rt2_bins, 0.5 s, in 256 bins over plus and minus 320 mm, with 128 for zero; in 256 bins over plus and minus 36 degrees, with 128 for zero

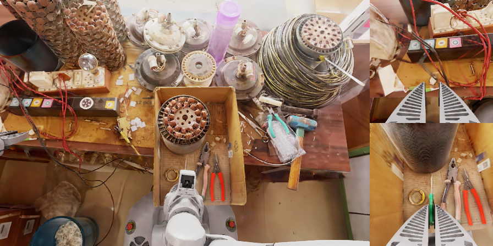R 460 -11 50, 34 -1 -94, -11 -99 -3, 12. L 638 545 61, 43 -5 -90, -12 -99 0, 31. Camera 442 -5 792, 30 -2 -95, -2 -100 1

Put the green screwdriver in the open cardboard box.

0 127 129 123 124 128 122 197 128 128 128 128 128 128 184
